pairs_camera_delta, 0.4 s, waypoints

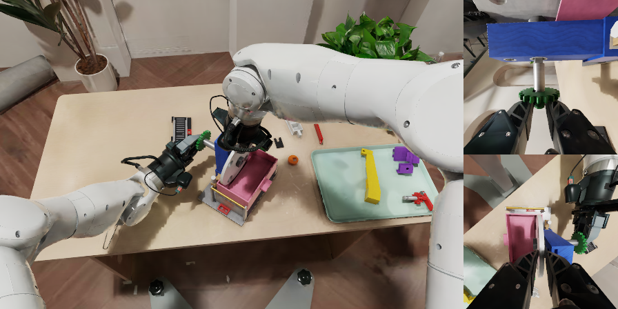R 15 -21 739, -10 47 88, -83 -53 19, 9. L -94 -44 841, 67 -63 40, -1 53 85, 16. Camera 816, 0 -53 -85

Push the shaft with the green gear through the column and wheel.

R: rotation rx=+0.1 ry=+0.0 rz=+0.1 grip=-9 | L: position x=+2 y=+1 z=-1 rotation rx=+0.0 ry=-0.1 rz=+0.0 grip=-16
